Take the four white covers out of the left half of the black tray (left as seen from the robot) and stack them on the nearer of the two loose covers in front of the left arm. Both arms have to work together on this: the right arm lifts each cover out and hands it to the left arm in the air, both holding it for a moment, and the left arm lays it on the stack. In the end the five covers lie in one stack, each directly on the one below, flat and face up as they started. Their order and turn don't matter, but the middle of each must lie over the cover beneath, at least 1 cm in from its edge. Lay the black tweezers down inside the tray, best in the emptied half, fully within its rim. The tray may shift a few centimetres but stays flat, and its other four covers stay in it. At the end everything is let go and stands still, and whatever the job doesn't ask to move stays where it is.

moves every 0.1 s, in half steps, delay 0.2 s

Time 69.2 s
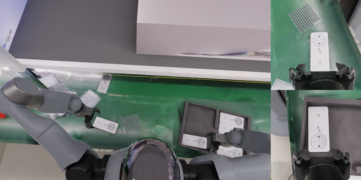C568 R611812283478598503523502597082e639658253 L436808318532594490467501406093e393649306

R496506498
R502510498
R504508498
R506504500
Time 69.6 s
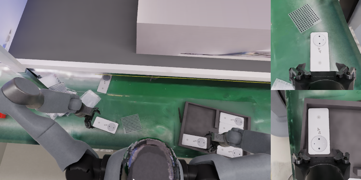C568 R609813283478598503522502597082e639659253 L436808318532594490467501406093e393649306

R504502500
R504502500
R504502500
R504502500
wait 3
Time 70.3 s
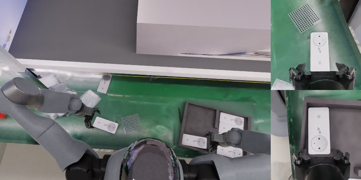C568 R609814283478598503522502597082e640660252 L436808318532594490467501406093e393649306

R502500500500500500475 L514498499500498500500
R502500500500500500475 L530496496500494500500
R500500500500500500482 L544494493500492500500
R500500500500500500486 L550492493500492500500
R502488498500500500486 L552492493500492498500
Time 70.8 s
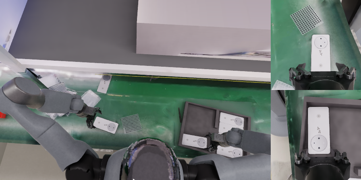C568 R610814283479598503522502597071e640660252 L439808318532594490469501405093e393649306

R504476498500500500486 L552492493500492498500e498508502
R506452502 L550492493500492500500
R508436504 L552492495500492498500
R491448513500496500490 L552494493500492500500
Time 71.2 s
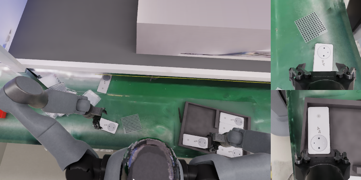C568 R611810282479598503523502597071e638656253 L450806317532594493477501403093e394649308

R471466518500494500490 L550494493500490500500
R452478529502492500490 L554492491500492498500e501514510
R444482535502490500490 L550492493500492500500
R436488538500490502490 L552492495500492500500
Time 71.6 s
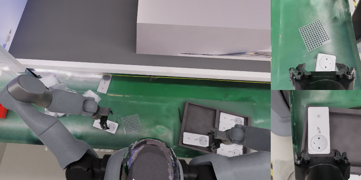C568 R608801285479598502520502598071e634647256 L461805316533594495484501401093e396651310

R436494540500490502490 L552492493500492498500
R436496540500490502490 L550494493500492498500
R436498538500490502490e513536515 L550494493500492500500
R438500540500490502490e511538521 L552492495500492500500
